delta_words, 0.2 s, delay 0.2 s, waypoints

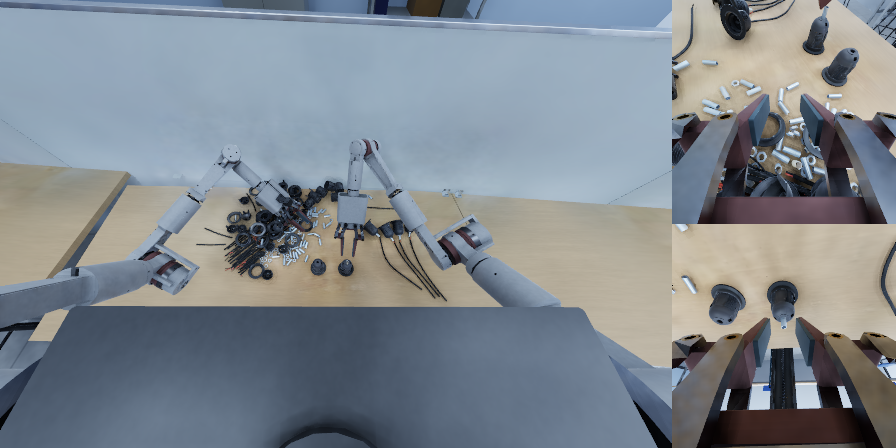R 45 649 268, -5 80 -59, 100 0 -9, 29. L -110 684 388, 66 68 -33, -38 -9 -92, 35. Base. Head 0 60. Camera 744, 1 87 49, 100 -1 0

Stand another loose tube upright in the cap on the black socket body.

R right 0 tipaway 0 open 1 L right 10 down 9 near 7 tipaway 3 cw 4 tipright 4 close 1 B500500500 E500498
